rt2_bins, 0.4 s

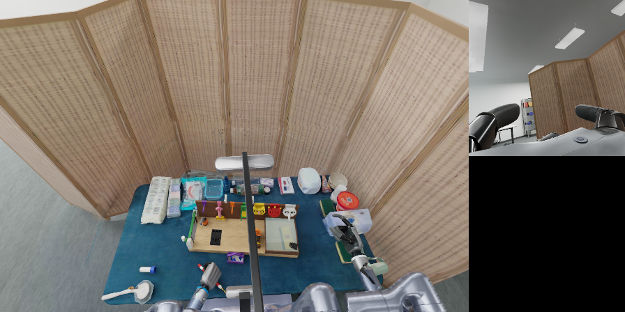R 316 -394 368, 49 69 54, 86 -48 -17, 62, tips -15 88 131, -23 143 135, -28 81 85, -45 82 78, -63 85 73. L 244 165 25, 30 29 -91, 71 -70 1, 30, tips -4 91 122, 14 122 147, 16 84 79, 34 90 74, 51 88 66. Camera -105 22 1252, 69 -2 -73, -5 -100 -2

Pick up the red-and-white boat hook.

0 128 128 128 128 128 128 88 128 128 128 128 128 128 128 128 128 128 128 128 128 128 128 130 130 121 128 128 128 185 128 128 128 128 128 128 128 128 128 128 128 128 128 128 128
